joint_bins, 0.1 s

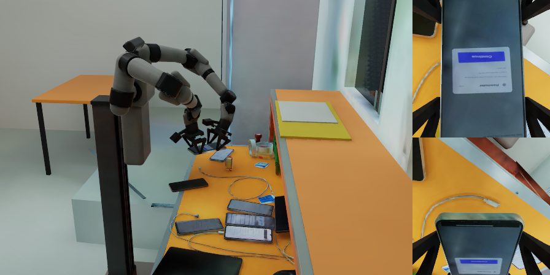R joints -78 34 -96 -122 -56 -30 -53, 255 23 119, 14 10 -98, -58 81 0, 81. L joints -78 38 -96 -83 14 -31 -63, 333 77 117, -42 -28 -86, -56 83 1, 84. Camera 482 -1755 828, -9 93 -34, 100 10 0

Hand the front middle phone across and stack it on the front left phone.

128 128 128 128 128 128 128 128 128 128 128 128 128 128 128 120
